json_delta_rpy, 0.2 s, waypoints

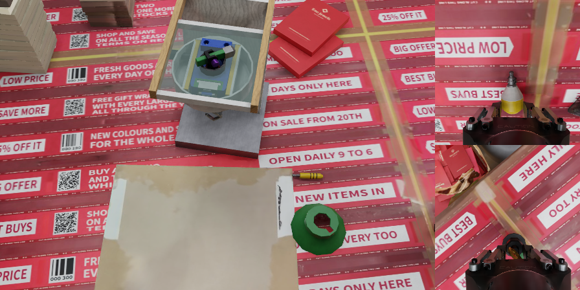R 393 -425 34, 1 0 -100, 63 78 1, 28. L 489 443 23, 47 -1 -88, 2 100 0, 36. Camera 126 24 840, 51 -6 -86, -11 -99 0

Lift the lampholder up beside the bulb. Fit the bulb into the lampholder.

{"right": {"position": {"x": -0.2, "y": 0.1, "z": -0.2}, "rotation": {"roll": 0.0, "pitch": 0.0, "yaw": -0.1}, "grip": 0.12}, "left": {"position": {"x": -0.5, "y": -1.3, "z": 0.8}, "grip": 0.20}}
